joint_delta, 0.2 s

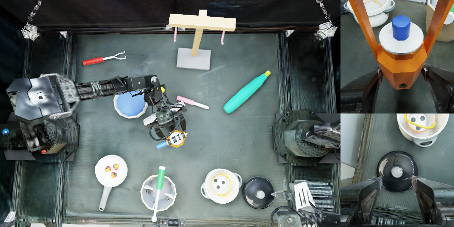R joints 70 -27 47 -24 60 72, -201 -320 134, -7 40 -91, 99 17 0, 44. L joints 24 32 10 112 -71 -53, -1 -5 62, -80 -38 -48, -43 90 0, 56. Camera -3 -5 843, 11 3 -99, 1 -100 -3

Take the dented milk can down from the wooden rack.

R500500500500500500501 L501510503497504513459
